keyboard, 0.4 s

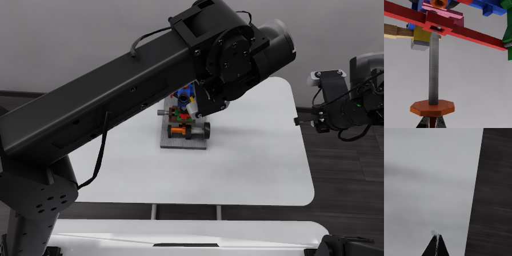R 310 510 303, -5 92 38, 99 0 14, 0. L 0 345 353, -28 55 78, -93 3 -36, 8. Camera 700, 3 88 48, 100 -3 0

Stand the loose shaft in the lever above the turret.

L> a2 f4 w6 i1 e1 j2 x8
